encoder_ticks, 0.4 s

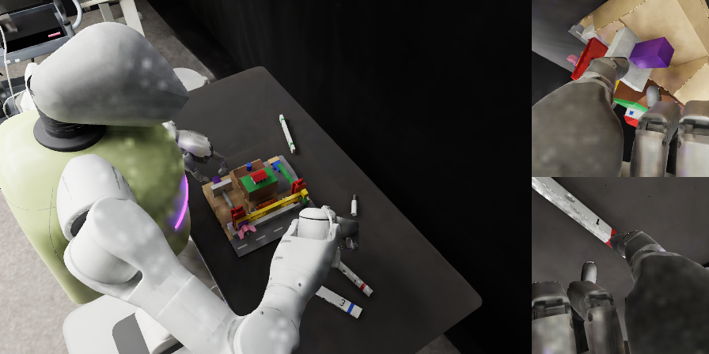R joints 54 -58 20 96 -132 33 -7, 471 -280 63, 5 -25 -97, -98 -19 0, 29, tips -42 -74 200, -39 -110 199, -20 -74 103, 1 -77 96, 20 -84 87. L joints -17 -51 65 134 -129 10 -26, 286 87 104, 16 -48 -87, 99 10 13, 33, tips -47 72 200, -44 113 200, -20 74 102, 0 76 96, 18 82 86. Camera 68 -598 1023, 30 52 -80, 86 -50 0
2658,1391,2277,3139,547,2419,1963,29,-42,-74,200,-39,-110,199,-20,-74,103,1,-77,96,20,-84,87,1858,1473,2791,3576,581,2163,1757,33,-47,72,200,-44,113,200,-20,74,102,0,76,96,18,82,86

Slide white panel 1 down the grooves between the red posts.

2667,1402,2231,3104,546,2373,1962,28,-42,-74,200,-39,-111,199,-20,-74,103,1,-77,96,20,-84,87,1858,1473,2791,3576,581,2163,1757,35,-46,72,200,-44,113,200,-20,74,102,0,76,96,18,82,86
